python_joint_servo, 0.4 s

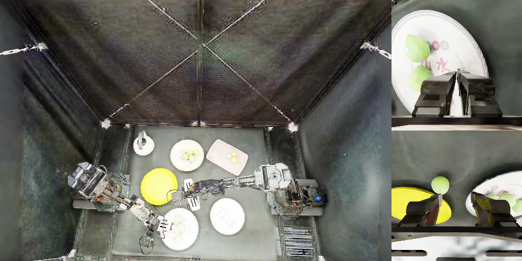R joints 1 25 4 10 34 -24, -35 63 67, -12 42 -90, -95 -32 -2, 52. L joints -28 7 48 4 7 70, -172 143 17, -21 -41 -89, 17 88 -45, 0. Camera -233 1 1252, 45 1 -89, 3 -100 0
right.servo_j([0.023, 0.441, 0.074, 0.173, 0.602, -0.418])
right.gripper.move(0.052)
left.servo_j([-0.487, 0.125, 0.845, 0.074, 0.115, 1.214])
left.gripper.move(0.000)

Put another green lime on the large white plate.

right.servo_j([-0.051, 0.510, 0.049, 0.280, 0.567, -0.560])
right.gripper.move(0.053)
left.servo_j([-0.487, 0.135, 0.851, 0.073, 0.130, 1.218])
